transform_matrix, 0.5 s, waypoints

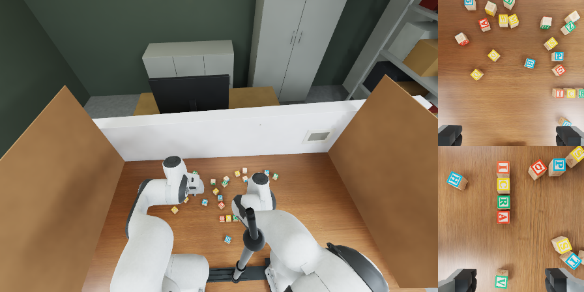R 298 -116 196, -1 0 -100, 100 0 -1, 56. L 321 237 314, -4 0 -100, -2 -100 0, 78. Camera -62 59 1166, 63 -1 -78, -5 -100 -3
right matrix: 0.003 1.000 -0.009 0.298 1.000 -0.003 -0.004 -0.116 -0.004 -0.009 -1.000 0.196; gripper: 0.056
left matrix: 0.999 -0.018 -0.041 0.321 -0.018 -1.000 -0.003 0.237 -0.041 0.003 -0.999 0.314; gripper: 0.078

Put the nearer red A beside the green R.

right matrix: 0.003 1.000 -0.007 0.301 1.000 -0.003 -0.001 -0.113 -0.001 -0.007 -1.000 0.196; gripper: 0.058
